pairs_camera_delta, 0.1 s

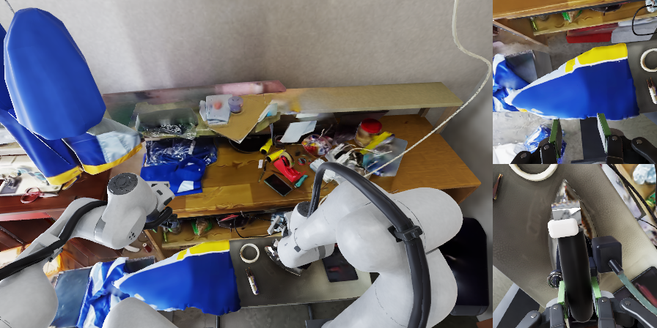R 202 373 1078, 1 66 75, 47 -66 58, 32. L -295 229 903, 1 53 85, 100 -6 3, 48. Camera 1079, -1 -67 -75

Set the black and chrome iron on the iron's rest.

R: position x=+8 y=+0 z=+0 rotation rx=+0.0 ry=-1.2 rz=-1.4 grip=-32 | L: grip=+1
